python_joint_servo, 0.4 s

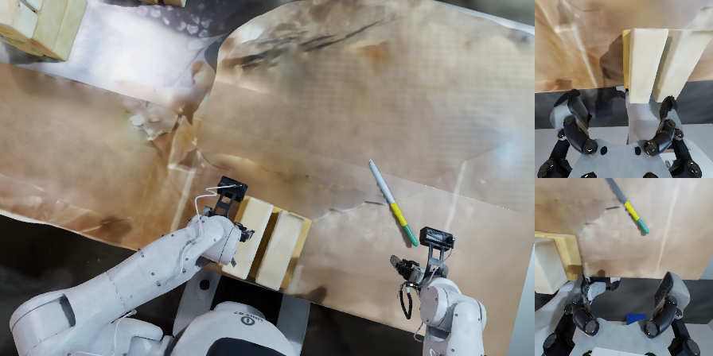R joints -78 61 85 -109 60 6 59, 370 -372 318, 26 0 -97, 0 -100 0, 116. L joints -81 -70 52 -112 -81 36 -57, 330 119 306, 7 -1 -100, -7 -100 0, 120. Camera 412 31 1331, 6 2 -100, 28 -96 0
right.servo_j([-1.369, 1.069, 1.478, -1.906, 1.044, 0.107, 1.037])
right.gripper.move(0.116)
left.servo_j([-1.407, -1.215, 0.905, -1.949, -1.408, 0.625, -0.995])
left.gripper.move(0.120)

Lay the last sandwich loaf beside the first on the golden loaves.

finish()
